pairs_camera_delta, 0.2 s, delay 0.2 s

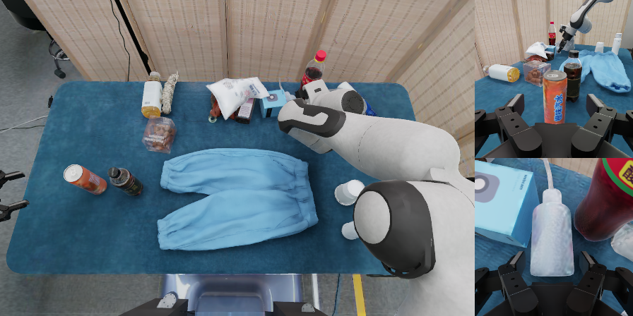R 224 -169 955, -20 -10 97, 92 -37 15, 69. L -584 83 692, 88 -28 38, 42 84 -34, 78. Camera 847, 0 -37 -93

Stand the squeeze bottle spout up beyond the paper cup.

R: position x=+0 y=+1 z=-3 rotation rx=-0.2 ry=-0.1 rz=-0.1 grip=+1 | L: position x=+0 y=+0 z=+0 grip=+1
